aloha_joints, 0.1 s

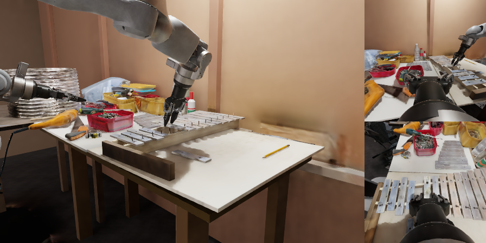R joints 6 76 -56 37 19 -11 -70, 634 -53 81, -2 43 -90, 100 6 0, 29. L joints 109 -74 -34 -128 -15 14 -2, 423 225 169, 95 -13 -27, -13 -99 -1, 102. Camera -57 -851 334, 67 70 -23, 72 -69 0
[1.896, -1.285, -0.595, -2.238, -0.261, 0.236, -0.032, 1.00, 0.113, 1.328, -0.984, 0.650, 0.336, -0.186, -1.215, 0.29]

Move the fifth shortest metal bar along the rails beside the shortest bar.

[1.896, -1.285, -0.595, -2.238, -0.261, 0.236, -0.032, 1.00, 0.117, 1.251, -0.979, 0.799, 0.341, -0.254, -1.199, 0.15]
